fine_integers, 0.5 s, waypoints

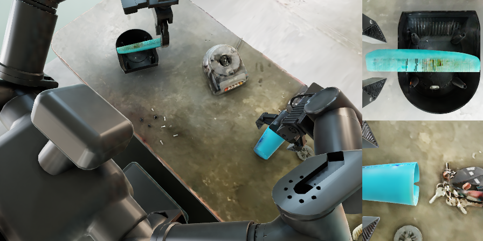R 489 -281 53, 9 1 -100, 7 -100 0, 103. L 491 264 79, -7 4 -100, 49 87 0, 59. Camera 94 -235 845, 26 26 -93, 70 -71 0
48867,-28113,5330,-31338,-1169,-1436,10300,49130,26410,7855,-7676,-29654,-306,5888

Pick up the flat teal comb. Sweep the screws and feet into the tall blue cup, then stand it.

48802,-28315,4664,-31338,-1166,-1380,10300,49142,26410,7629,-7674,-29659,-298,5764
